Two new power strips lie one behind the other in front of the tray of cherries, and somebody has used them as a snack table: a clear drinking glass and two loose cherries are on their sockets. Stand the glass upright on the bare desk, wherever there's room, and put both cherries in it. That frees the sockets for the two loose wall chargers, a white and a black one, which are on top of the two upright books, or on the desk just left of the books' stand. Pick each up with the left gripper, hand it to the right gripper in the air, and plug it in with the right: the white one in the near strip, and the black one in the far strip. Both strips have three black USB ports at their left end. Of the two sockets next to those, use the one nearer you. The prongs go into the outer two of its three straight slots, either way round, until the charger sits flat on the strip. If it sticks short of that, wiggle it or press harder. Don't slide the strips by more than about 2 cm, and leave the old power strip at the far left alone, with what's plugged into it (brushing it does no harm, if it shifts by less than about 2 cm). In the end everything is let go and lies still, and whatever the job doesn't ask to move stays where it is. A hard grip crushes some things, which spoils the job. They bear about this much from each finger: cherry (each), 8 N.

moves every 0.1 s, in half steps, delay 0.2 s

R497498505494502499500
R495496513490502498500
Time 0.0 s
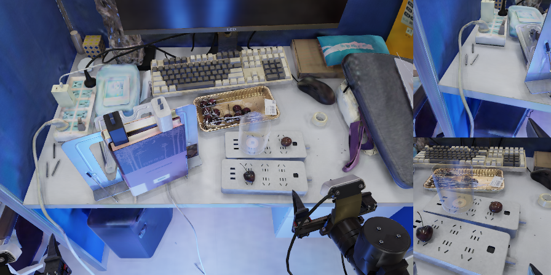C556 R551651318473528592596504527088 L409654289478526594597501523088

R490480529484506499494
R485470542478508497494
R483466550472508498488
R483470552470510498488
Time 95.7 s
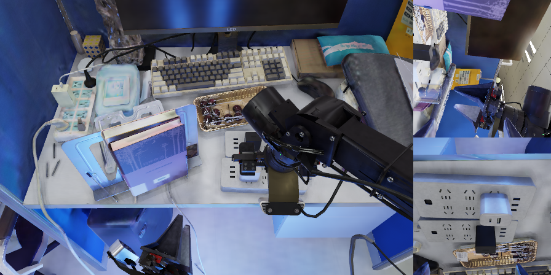C556 R530640324500595532400499503068 L488635292533495594487401499054

hold
hold
hold
hold
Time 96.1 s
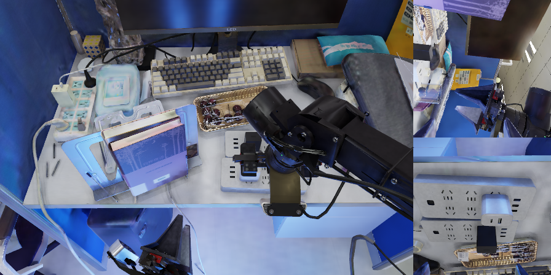C556 R530640323500595532400499503068 L488635292533495594487401499054

hold
hold
hold
hold
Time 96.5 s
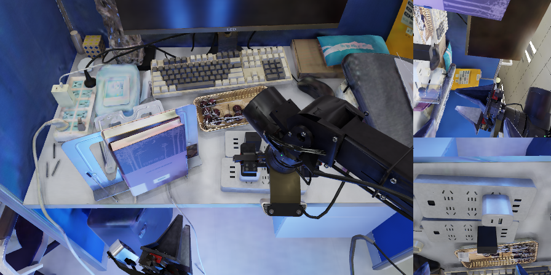C556 R530640323500595532400499503068 L488635292533495594487401499054

hold
hold
hold
hold
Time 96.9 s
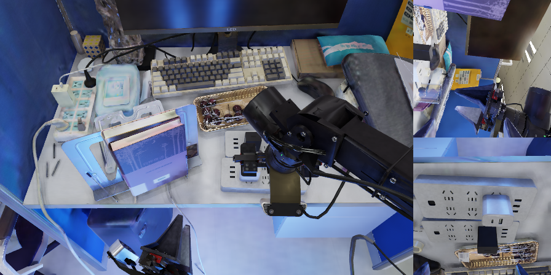C556 R530640323500595532400499503068 L488635292533495594487401499054

done
